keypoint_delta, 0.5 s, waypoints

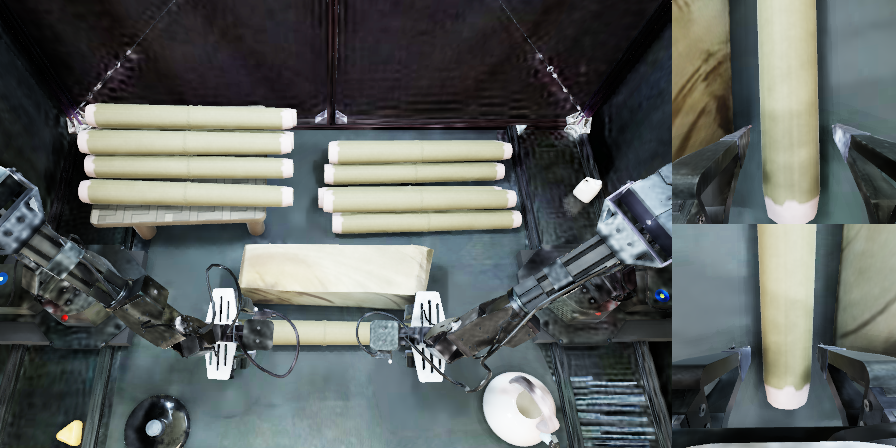R 155 931 226, -24 94 24, 1 -25 97, 55. L -140 927 228, 44 88 20, 0 23 -97, 64. Camera 959, 2 90 44, 100 -2 0

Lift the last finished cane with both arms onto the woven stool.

R500500500500493526500506476 L500500500500493536499509467
